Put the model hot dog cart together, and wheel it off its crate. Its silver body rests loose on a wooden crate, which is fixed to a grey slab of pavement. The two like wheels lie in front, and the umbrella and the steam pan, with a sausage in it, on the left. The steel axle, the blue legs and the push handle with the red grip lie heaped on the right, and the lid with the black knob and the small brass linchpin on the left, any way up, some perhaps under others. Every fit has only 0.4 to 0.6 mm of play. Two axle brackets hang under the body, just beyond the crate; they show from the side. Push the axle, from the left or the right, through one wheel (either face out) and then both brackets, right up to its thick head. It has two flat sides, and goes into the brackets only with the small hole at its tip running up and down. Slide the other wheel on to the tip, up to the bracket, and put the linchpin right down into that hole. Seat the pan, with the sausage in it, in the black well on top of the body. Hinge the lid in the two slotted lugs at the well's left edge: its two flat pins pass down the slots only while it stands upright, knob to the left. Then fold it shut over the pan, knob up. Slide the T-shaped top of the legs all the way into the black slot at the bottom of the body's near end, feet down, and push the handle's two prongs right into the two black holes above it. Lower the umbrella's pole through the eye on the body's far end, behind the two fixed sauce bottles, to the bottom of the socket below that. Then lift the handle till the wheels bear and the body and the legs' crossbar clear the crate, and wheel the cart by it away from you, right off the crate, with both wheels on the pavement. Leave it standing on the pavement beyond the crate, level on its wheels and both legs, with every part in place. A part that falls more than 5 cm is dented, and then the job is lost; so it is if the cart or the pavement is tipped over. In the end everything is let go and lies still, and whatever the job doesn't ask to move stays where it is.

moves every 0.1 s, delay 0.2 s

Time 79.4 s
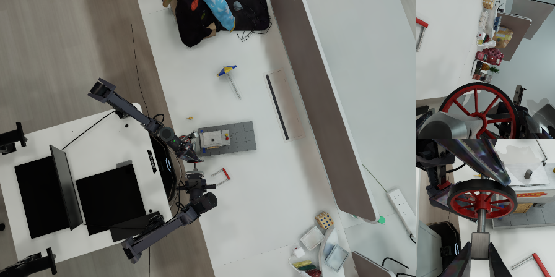C584 R483814243497563578600500503018 L484814253572523435533406503091

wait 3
L496500511
L491499522
L488497530501500500500
L486498530
R511508488 L470510530509500503500
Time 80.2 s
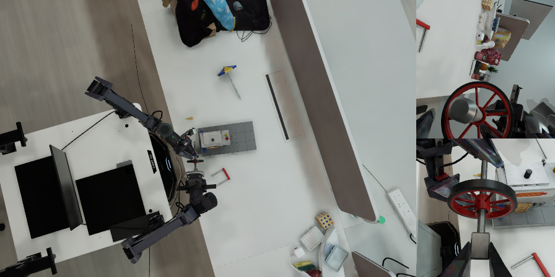C584 R483814243498563578600500503018 L482813258573522435532405505092

R521516477 L455520531515498505500
R533530473 L451538529530497508500
R538540475501497499490 L454552527542496510500
R543547480501497499490 L460563524553498511500
R545546485503496497490 L466565523558499510500
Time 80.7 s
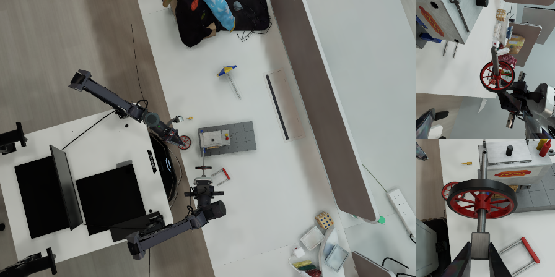C584 R494822234499564577600501500018 L465818272573539444536408484092

R545544493504497497490 L475558521560504504500
R546544498504497496490 L482550519560508498500
R534532515504495498490 L497543511556510495500
R522520529505493500490 L509537504552511494500
R511505532504491501490 L519523497538509494500
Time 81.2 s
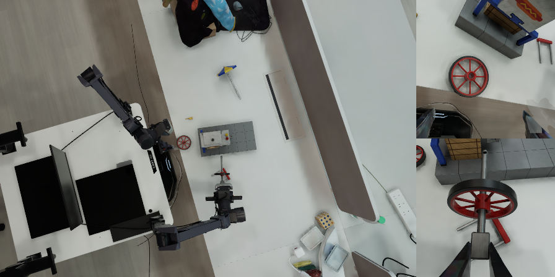C584 R516847227499565576600500502018 L452846278567574492537458417092

R506498526504491503490 L523512493526506495500
R500496514503494503490 L516502496514503496500
R495497506502497503490 L506499502507501498500
R494497503502498502490 L502497505504500498500
R495497503502498502490 L501497504503499499500
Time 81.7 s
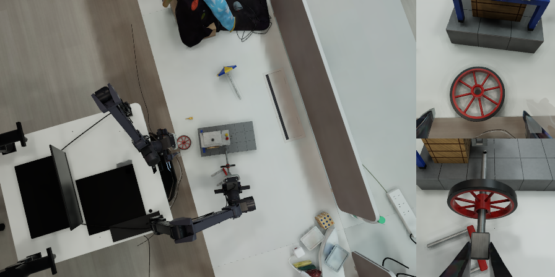C584 R522851237491563577599500511018 L458856276571568516525497403092

R495497503 L501498504503499499500
R495498502 L501498505503499499500
R496498502 L500499504
R498498501 L500500503
hold
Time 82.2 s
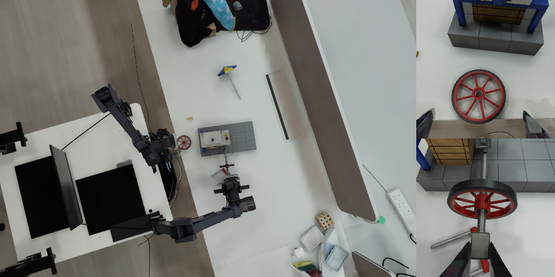C584 R522850237489563577599502513018 L458856276572567517525498403092

hold
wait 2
R500500502501500500490
R499500504
R499500505502501500490
R498501505
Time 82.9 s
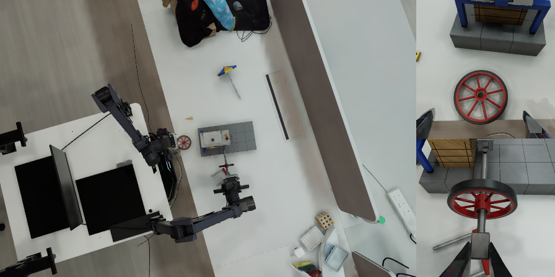C584 R521850238488562578599502513018 L458855277572567518525499403092

R499500504
R500497504
R501497503
R501497503
R500497504
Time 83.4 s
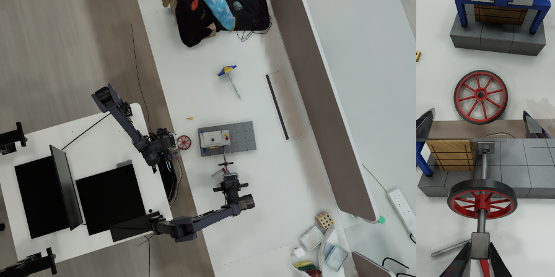C584 R520851239488561579599503513018 L458855277572567518525499403092

R500497505
R500497506
R500497507
R500497507
R500500500500500500490
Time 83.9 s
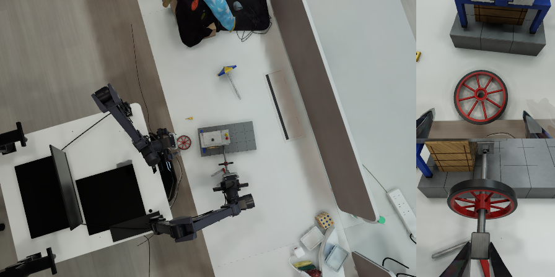C584 R520851240488561579599503512018 L458855277572567518525499403092

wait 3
R500499499 L507509502
R501499496 L513519504
R502498496501499499490 L516522503
R504497496502499498490 L515520499
R503499496 L512516497
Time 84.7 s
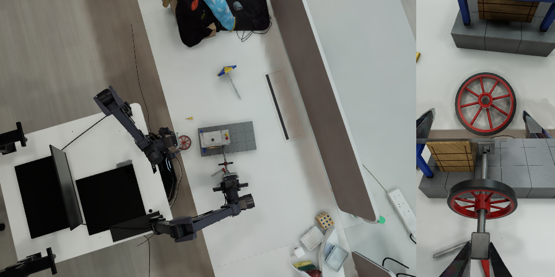C584 R520851240488560579599503513018 L461860279572567520526501404092

R502500497 L510514496
L506508496
L502503496
L501499496498501500460
L500499496499501500460
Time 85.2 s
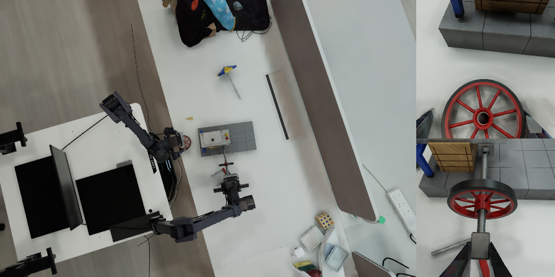C584 R521850239488559580599502514018 L465867280572566520526501403092

L500499496498501500460
L501499497498501500460
L501499497498501500460
L500499497498501500460
L500499497
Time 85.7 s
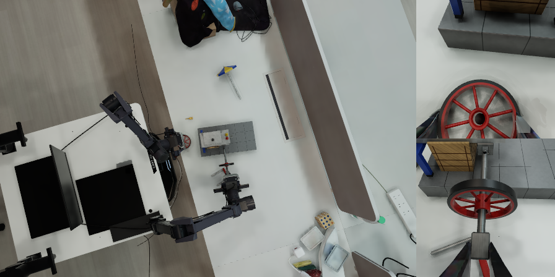C584 R521850239488559580599502513018 L465867280572566520526501403075

L501499497
L501500498
hold
hold
hold
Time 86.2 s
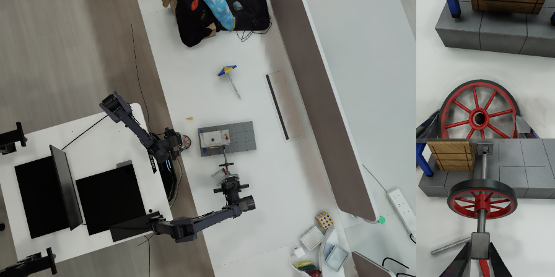C584 R521850238488559580599502513018 L465866279572567518525500403075

hold
R499500502
R499501504
R500501505
R499501505
R499501504
R499501504
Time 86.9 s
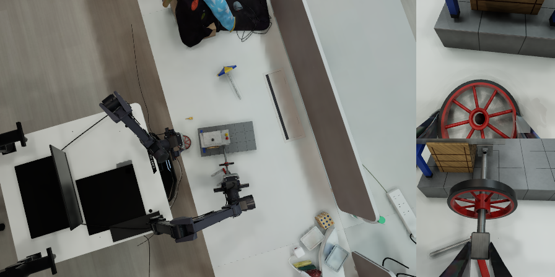C584 R521850239488559580599501514018 L465866279572567518525499403075

R499501504
R499501504
R499501504
R499501504
R500500503
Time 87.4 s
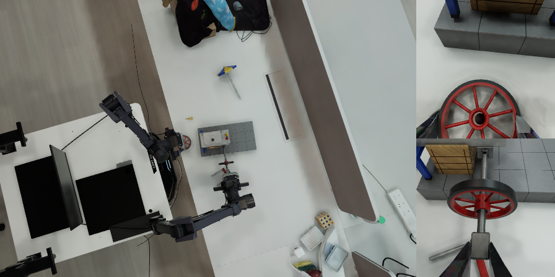C584 R521850241488559580599502514018 L465866279572567518525499403075

R500500502
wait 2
R499500504
R499500507
R499500507
R499500507
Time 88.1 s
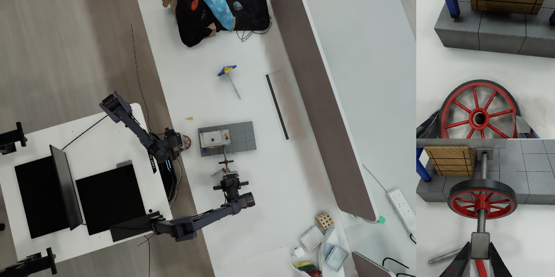C584 R521850242488559580599502514018 L465866279572567518525499403075

R499500507
R499500506
R499500506
R499500507
R499500507
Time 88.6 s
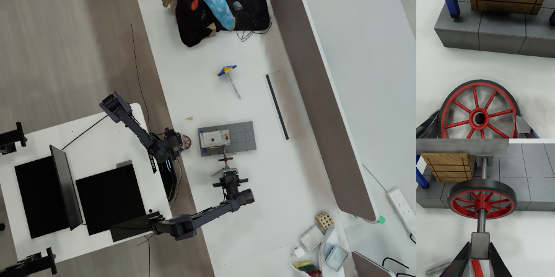C584 R520850245488559580599502514018 L465866279572567518525499403075

R499500507
R499500507
R499500507
R499500507
R499500507
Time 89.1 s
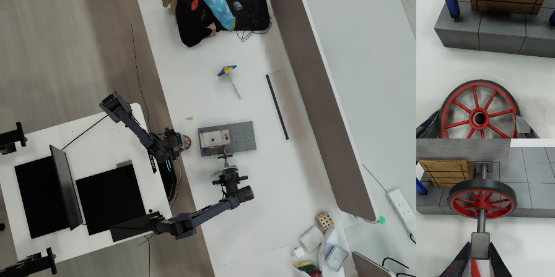C584 R520850249488559580599502513018 L465866279572567518525499403075

R499500507
R499500507
R499500508
R499500507
R499500508
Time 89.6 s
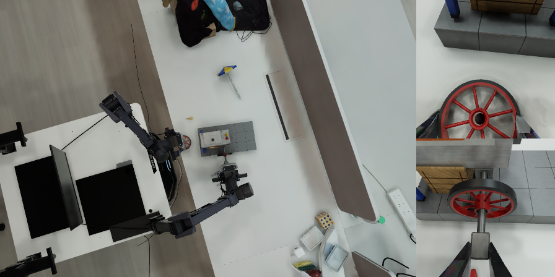C584 R519850251488559580599502513018 L465866279572567518525499403075

R499500508
R499500508
R499500508
R499500509
R499500508
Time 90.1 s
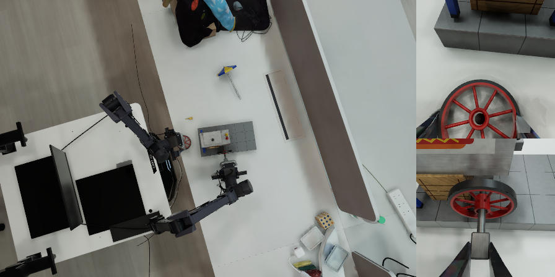C584 R519850254488559580599502513018 L465866279572567518525499403075

R499500508
R499500508
R499500508
R499500509
R498500511
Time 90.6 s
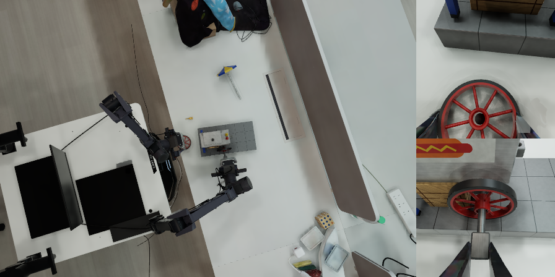C584 R518850257488560579599502513018 L465866279572567518525499403075

R499500509
R499500508
R499500509
R499500509
R499500509
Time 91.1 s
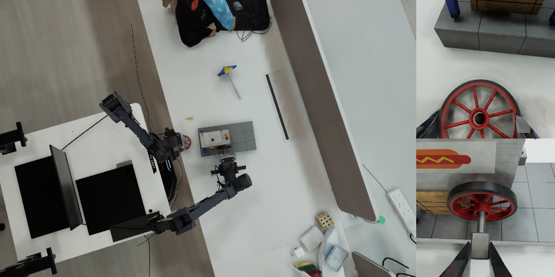C584 R518850261488560579599502513018 L465866279572567518525499403075

R499500509
R499500508
R499500508
R499500509
R499501509
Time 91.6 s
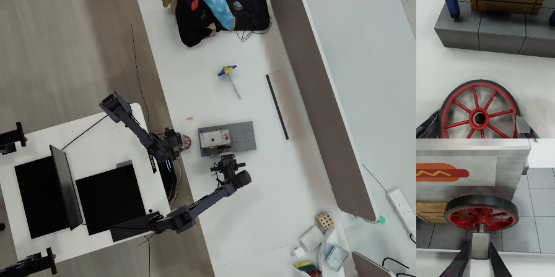C584 R518850264488560579599502513018 L465866279572567518525499403075

R499501506
R500500503
R500500503
R500500503
R499501503
R499501503
R500501503
R500500503
R500500502 L500486500
R500501502 L500473500
R500501502 L500471520496497502490
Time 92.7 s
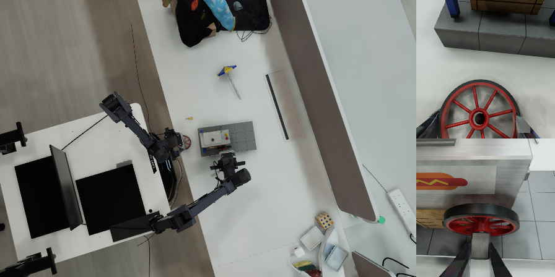C584 R517850266488560579599502513018 L465866279572567518525499403075

R500500502 L498478541493495505490
R500500502 L501490560487493509490
R500501502 L504497565482492511490
R500500503 L518498562471488514490
R500500502 L530497553461485516490
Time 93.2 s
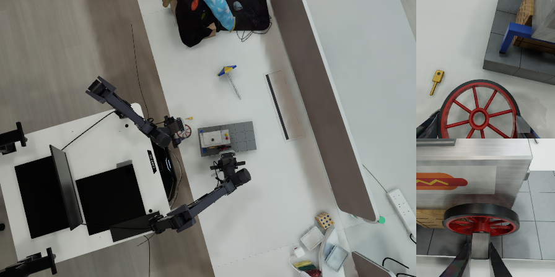C584 R517850266488560579599502513018 L467855296567573515535487407075

R500501502 L541494540453483516490
R500501503 L544494531449482515490
R500500503 L547493518447480513490
R500500502 L549491511446478511490
R500501502 L551489486450480509490
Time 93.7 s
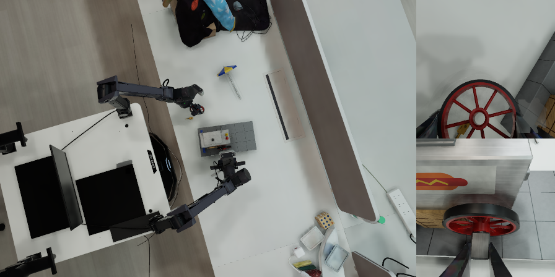C584 R517850266488560579599502513018 L486854321548585480567450445075

R500501503 L552488464455483507490
R500500503 L544488452467488504490
R500500502 L535489449477492501490
R500501502 L521491459487496500490
R500500502 L512493469493498499490
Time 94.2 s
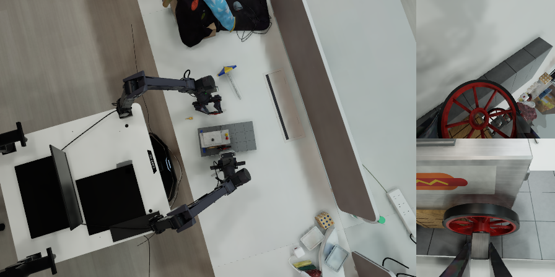C584 R517850266488560579599502513018 L508852312549566444582442504075

R500501502 L505494484497500499490
R500501503 L503497495
R500500503 L501498499
R500500502 L501498499
R500501502 L501498499
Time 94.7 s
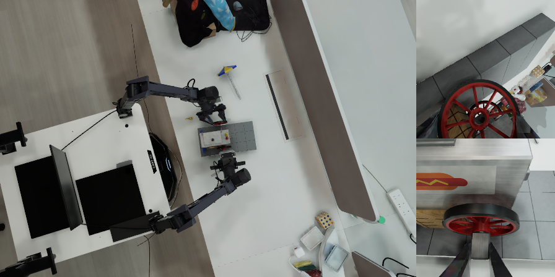C584 R517850266488560579599502513018 L513850302551562440581443510075

R500501502 L501498499
R500500502 L500498499
R500500502
R500500503
R500501502
R500501502 L500498498
R500500502 L501498496
R500500502 L501498495
R500500502 L501498496
R500501502 L501499496
R500500502 L501499496
R500500502 L501499495
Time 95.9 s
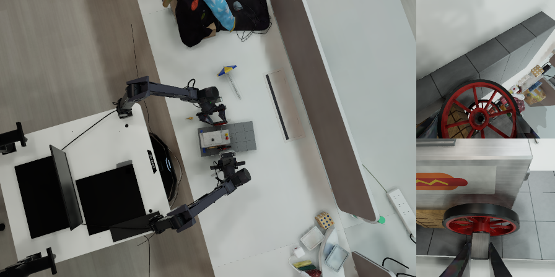C584 R517850266488560579599502513018 L513850301551561439581443511075

R500500502 L502500494
R500500503 L502500494
R500501502 L502500493
R500501502 L502500493
R500500502 L502500492
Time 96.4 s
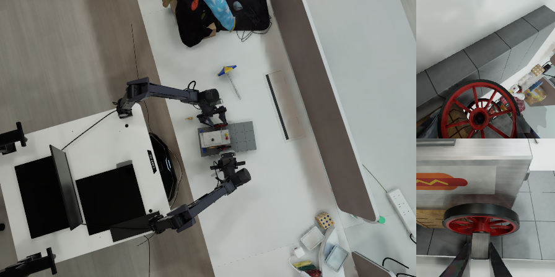C584 R517850266488560579599502513018 L513849298551561440581443511075

R500500502 L502500492
R500501502 L502500493
R500501503 L502500493
R500500503 L502500492
R500500502 L502500492
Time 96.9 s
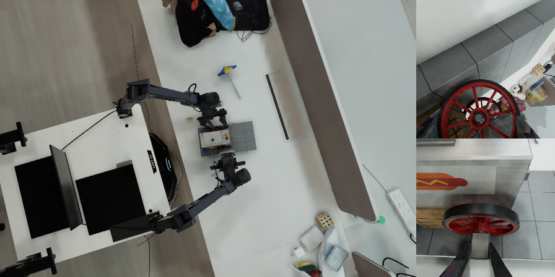C584 R517850266488560579599502513018 L514849295551561440581443511075

R500501502 L502500496
R500501502 L502500498
R500501502
R500500503
R500500502
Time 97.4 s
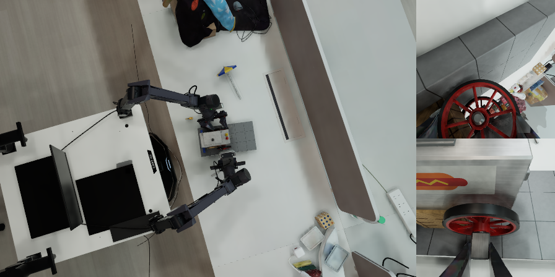C584 R517850266488560579599502513018 L514850293551561440581443510075

R500500502
R500501502
R500501502
R500500503 L501499500500499500517
R500500503 L500500500500499500517
R500501502 L500500500500500500514
R500501502
R500500502 L499501501
R500500503 L498501501
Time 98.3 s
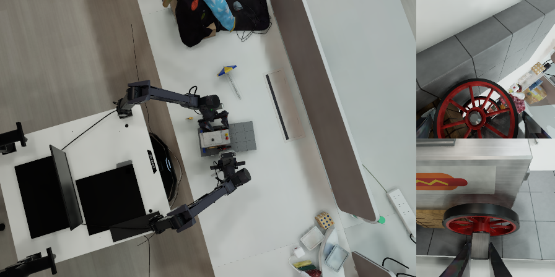C584 R517850266488560579599503513018 L515849292552561440581442511090

R500501502 L498501501
R500500502
R500500502
R500501502 L493493507
R500501502 L487486515
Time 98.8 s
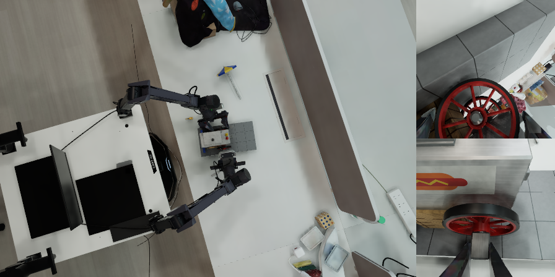C584 R517850266488560579599503513018 L514849292551561440581443511090

R500501502 L482479518508507495460
R500500502 L481477516516515489460
R500500503 L481481510526528484460
R500501503 L483485508533537480475
R500500502 L482493508535543479487
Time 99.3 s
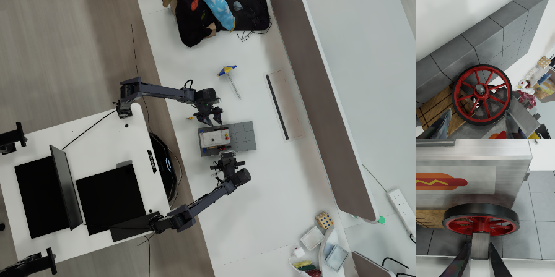C584 R517850266488560579599503513018 L508842298548565441577436493052

R500500502 L481498508535545479500
R500501502 L482503508534547480500
R500501502 L482507508534548481500
R500500502 L482509507531550483500
R500500503 L483509506528552485500
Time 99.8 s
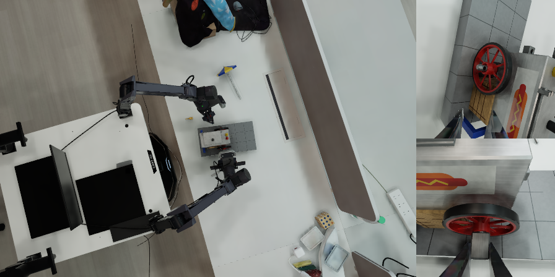C584 R517850266488560579599503513018 L501839302535579450524441423033

R500501502 L483508506525554486500
R500501502 L482508507524555488500
R500500502 L482508507521557489500
R500500503 L482508507519558491500
R500501502 L482507507516559493500
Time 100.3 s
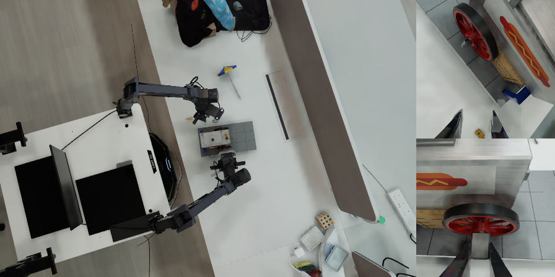C584 R517850266488560579599503513018 L494841305519591462443478421033

R500500502 L482507506514559494500
R500500503 L481507506511560496500
R500501502 L481507507508560497500
R500501502 L482507507505561499500
R500500502 L482508507504561501500
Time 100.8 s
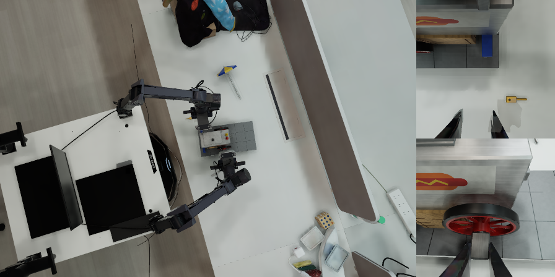C584 R517850266488560579599503513018 L488844308500597474400499496033

R500500503 L481512506503561502500
R500501502 L480514507502561503500
R500501502 L482517507499559504500
R500500502 L483520507498556506500
R500500502 L485517506498543506500
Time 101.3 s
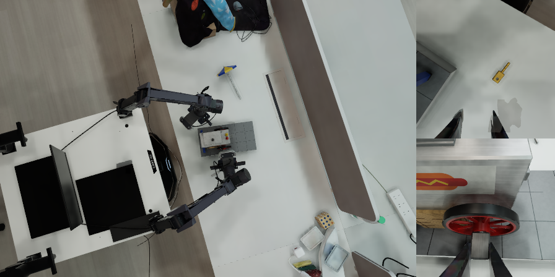C584 R517850266488560579599503513018 L482849310482597487439499579033

R500500502 L488513505498532505500
R500501502 L492506503499518504500
R500500503 L494503503500508503500
R500500502 L495501502501502503500
R500501502 L495500502
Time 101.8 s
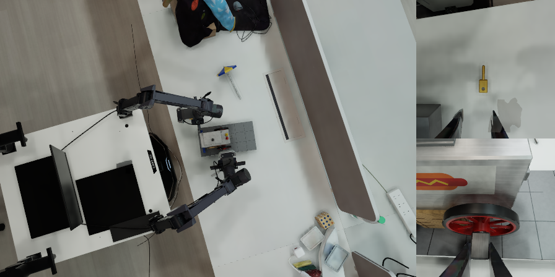C584 R517850266488560579599503513018 L478855312472596496487501599033

R500501502 L495500502
R500500503 L495500502
R500500502 L496500501
R500501502 L498500501
R500501502
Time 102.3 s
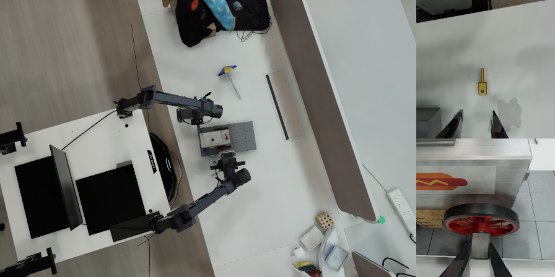C584 R517850266488560579599503513018 L477855312471596496488500599033

R500501502
R500500503
R500500503
R500500502 L497511499500500500492
R500501502 L494523499500500499492
R500501502 L494528498499500499495
R500500502 L498525498
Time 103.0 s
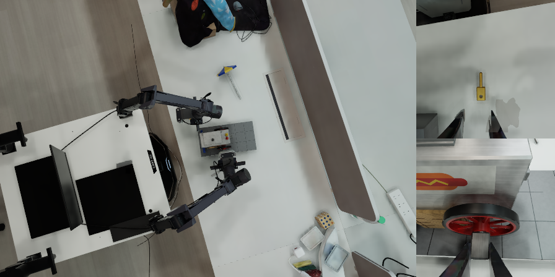C584 R517850266488560579599503513018 L475858312469595497489499599028

R500500502 L500520499500499497500
R500501502 L500518499
R500501502 L501511499
R500500502 L502505499
R500501502 L502504499500500499475
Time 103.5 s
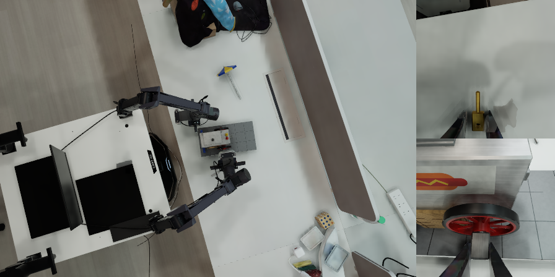C584 R517850266488560579599503513018 L473868312469595497488499599025

R500501503 L502504499500500499475
R500500503 L501503502501500499488
R500500502 L501504502500500499490
R500500502 L501504502500500499490
R500501502 L501504501501500499490
